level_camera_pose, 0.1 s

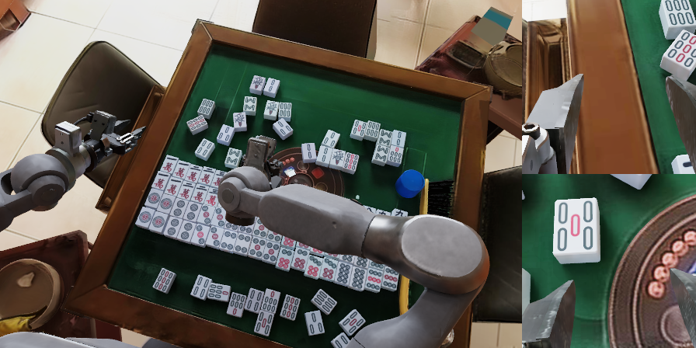R 12 925 438, 14 79 60, 98 -1 -22, 52. L -314 860 501, 34 57 74, 91 0 -42, 44. Camera 992, 0 92 39, 100 0 0
R503731359514579560598499478052 L421715375534557574591500458044

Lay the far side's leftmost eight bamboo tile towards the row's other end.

R487736364515580557597499476052 L422715375535557574591500458045
